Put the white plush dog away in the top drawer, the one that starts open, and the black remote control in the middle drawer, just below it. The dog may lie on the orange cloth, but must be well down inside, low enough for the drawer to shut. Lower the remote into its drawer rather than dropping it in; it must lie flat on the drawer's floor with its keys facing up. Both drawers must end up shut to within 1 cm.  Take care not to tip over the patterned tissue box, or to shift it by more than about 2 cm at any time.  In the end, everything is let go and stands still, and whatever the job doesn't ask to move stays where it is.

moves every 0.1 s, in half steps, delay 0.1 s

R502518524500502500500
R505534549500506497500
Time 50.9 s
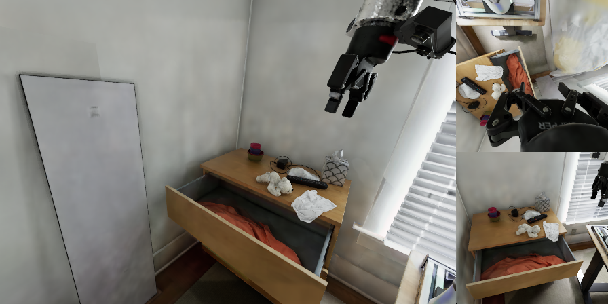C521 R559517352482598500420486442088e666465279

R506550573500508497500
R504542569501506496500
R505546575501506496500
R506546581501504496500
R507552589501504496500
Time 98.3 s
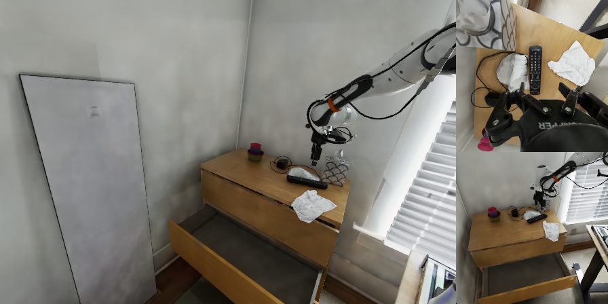C521 R617595471500600502465502406088e636476364

R498500506
R499500504
hold
R498500503
R498502503
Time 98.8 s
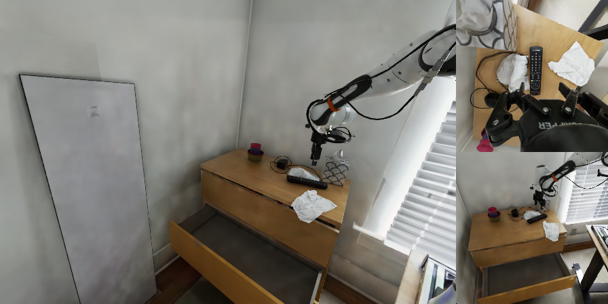C521 R618595472500600501465501406088e636477365

R498502503
hold
hold
hold
hold
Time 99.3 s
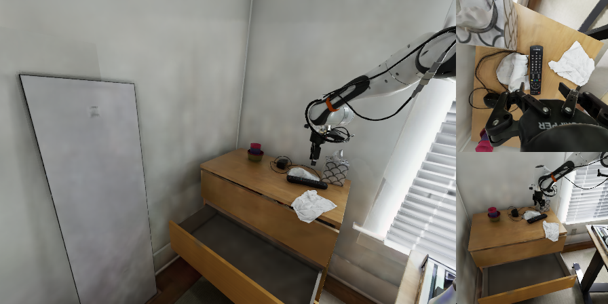C521 R617595472500600500466500406088e636478366

hold
hold
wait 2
R503528500500500500483
R503558502500498500483
R505582504500496500485
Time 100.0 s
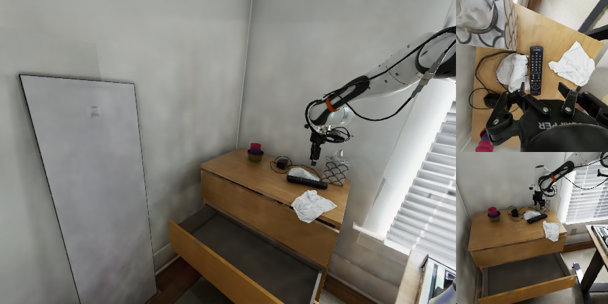C521 R617596472501600499466500406082e636479366

R504600508503496500494
R504606511
R501586511506498499500
R501574511504498501500
R500560513507498501500
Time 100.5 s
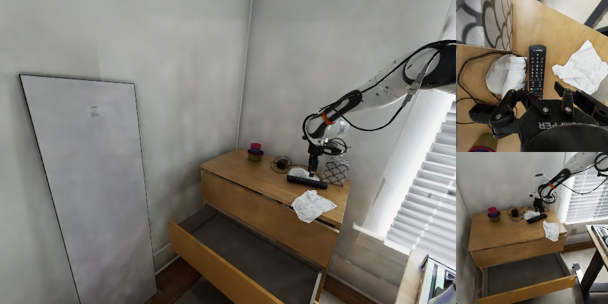C521 R618612471501600497467498406071e635485372

R499552514507498501500
R501544516507500501500
R500538513
R501532516
R501528516
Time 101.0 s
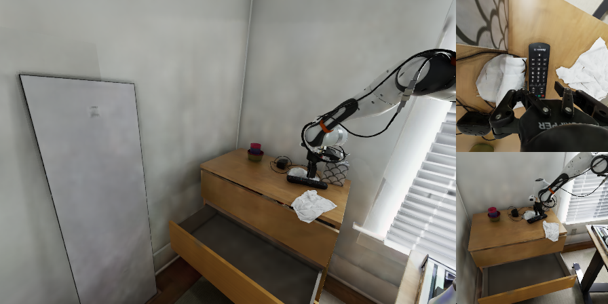C521 R618620471501600498467498406071e635489375

R499526514
R499526514
R499526514
R499524514
R499518514
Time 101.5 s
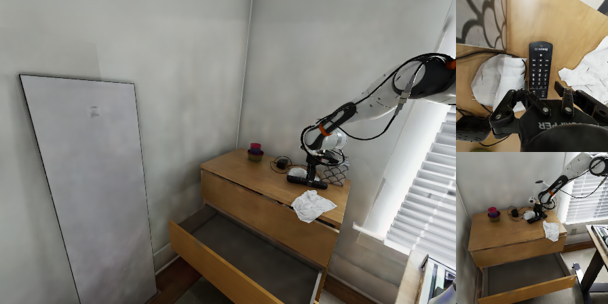C521 R618624471500600498467498406071e635491376

R499514514
R499508514
R499506514
R500506513
R500506513
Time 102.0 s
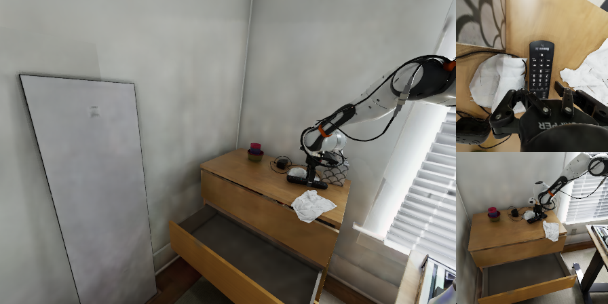C521 R618625471500600498467498405071e635492377

R500506510
R501506506
hold
hold
hold
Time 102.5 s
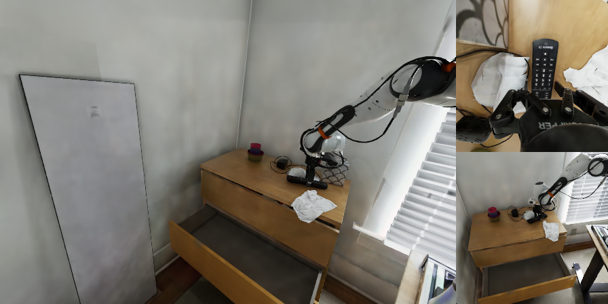C521 R618626473501600500467501405071e635493377

hold
hold
hold
R497498498
R497498498
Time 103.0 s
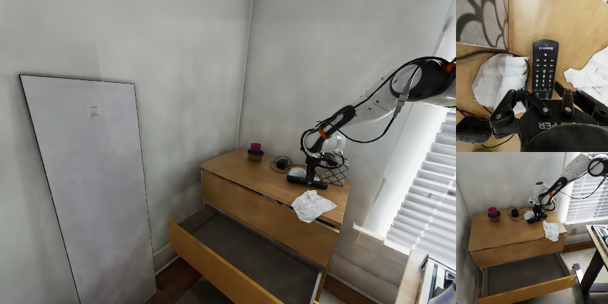C521 R618626473501600500467501406071e635493377

R497498498
hold
hold
hold
hold
R501498498500500500460
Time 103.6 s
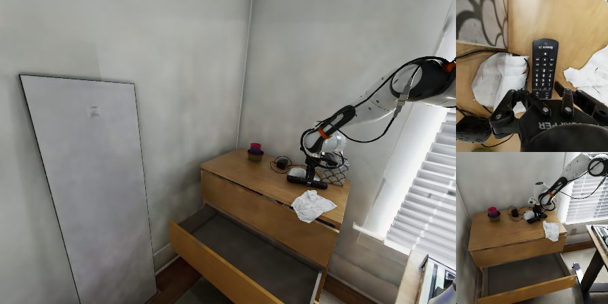C521 R618626473500600500467501406071e636493377

R501498498500500500460
R501498498500500500460
R498498499500498500460
R498498499500498500460
R500498497500500500460
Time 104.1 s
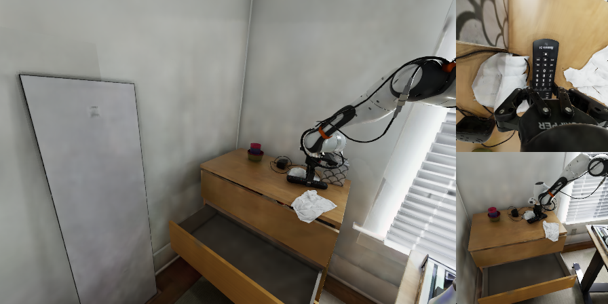C521 R618626473500600501467501406050e636492377

R501498498500500500460
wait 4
R500482497
R498464496
R496440492
R493420487
R491400475
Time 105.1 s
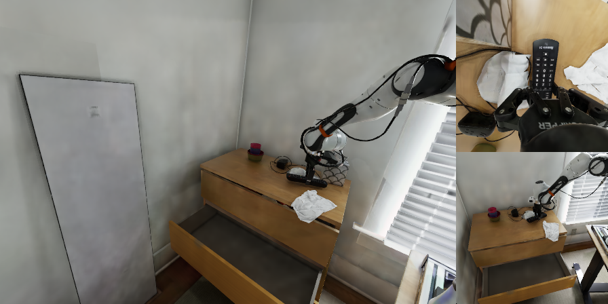C521 R617623474500600502467502406050e636491376

R491388465
R496414466
R499444469494500498490
R502476471493502499490
R501496476494502501490
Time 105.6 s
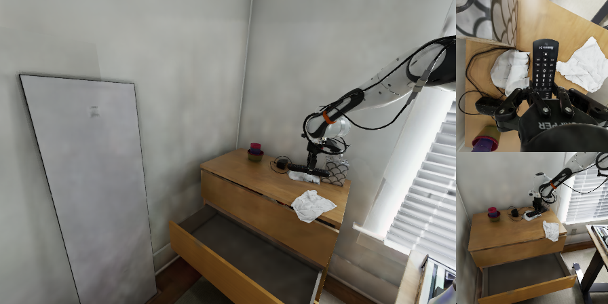C521 R616607473501600503468503405050e636483370

R500502480
R499500484
R499496489
R498492493
R498492496
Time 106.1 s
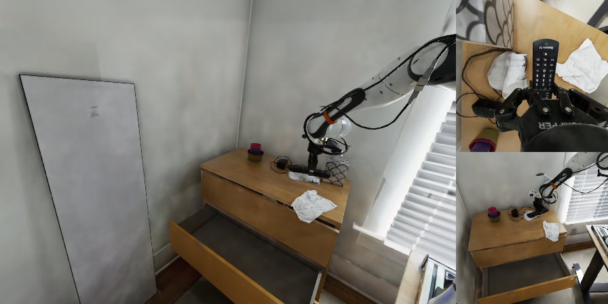C521 R616608471501600501468501405050e636482369

R498494496
R500496497
hold
hold
hold
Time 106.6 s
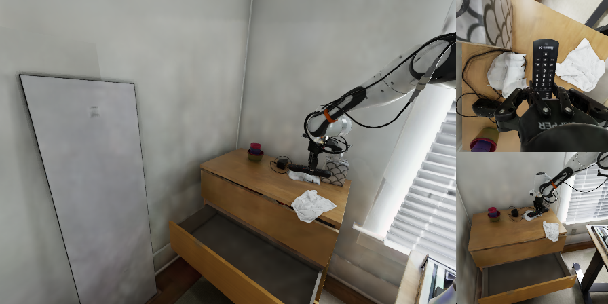C521 R616607470500600500467501406050e636481368

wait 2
R483500476500502500490
R468500450500504500490
R455498427500508500490
R460494438503506500490
R459490435504508498490
R459490432506510499490
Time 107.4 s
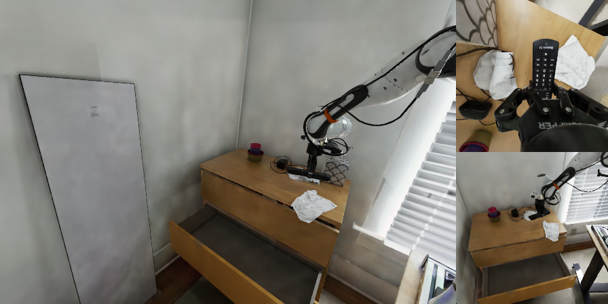C521 R611608461500600497465498406050e635478365

R455492424506510499490
R461494439507508501490
R461492436507508501490
R458492434507510501490
R454492426507512501490
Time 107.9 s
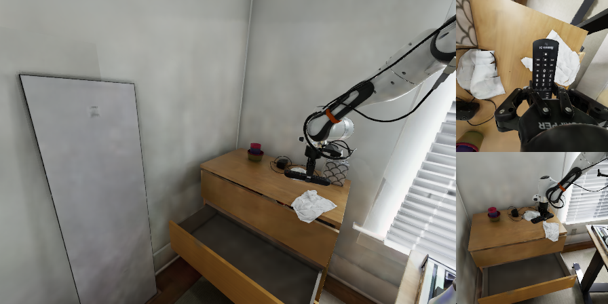C521 R603607448500600497460497408050e633472358

R461492442507510501490
R458490440507508501490
R458490437507510501490
R451490429507510501490
R460490444507508501490
